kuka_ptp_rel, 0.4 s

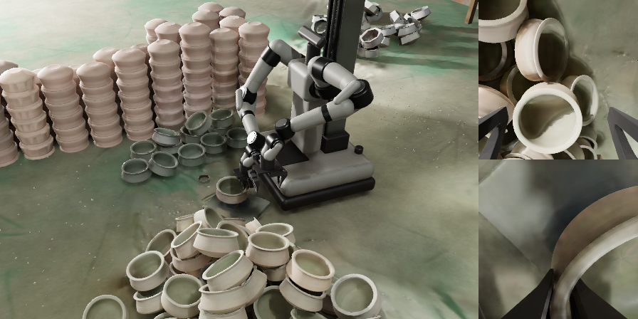R joints -34 5 -82 -90 -7 78 -38, 315 74 93, 2 0 -100, 100 -1 2, 13. L joints -62 90 -74 -124 -7 25 -62, 330 344 296, 1 9 -100, -100 2 0, 89. Camera 898 1551 1334, -29 -77 -56, -94 35 0

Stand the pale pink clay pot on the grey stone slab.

R: PTP_REL {A1 4.33, A2 -2.57, A3 -0.64, A4 3.95, A5 -1.58, A6 -0.50, A7 2.19}
R: GRIP(0.0)
L: GRIP(88.3)
